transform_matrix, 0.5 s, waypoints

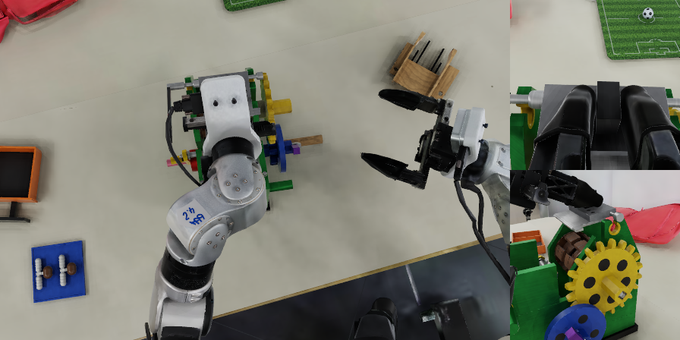R 317 -174 207, 55 83 11, 83 -55 -1, 81. L 422 -5 209, 92 -13 -38, -14 -99 0, 10. Camera 149 32 835, 24 -7 -97, -27 -96 0
right matrix: -0.048 0.833 0.551 0.317 -0.098 -0.553 0.828 -0.174 0.994 -0.015 0.108 0.207; gripper: 0.081
left matrix: 0.374 -0.140 0.917 0.422 -0.054 -0.990 -0.129 -0.005 0.926 -0.001 -0.378 0.209; gripper: 0.010

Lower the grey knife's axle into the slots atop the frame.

right matrix: -0.047 0.834 0.550 0.317 -0.098 -0.552 0.828 -0.174 0.994 -0.015 0.108 0.207
left matrix: 0.372 -0.140 0.918 0.421 -0.061 -0.990 -0.126 -0.004 0.926 -0.009 -0.377 0.200; gripper: 0.000
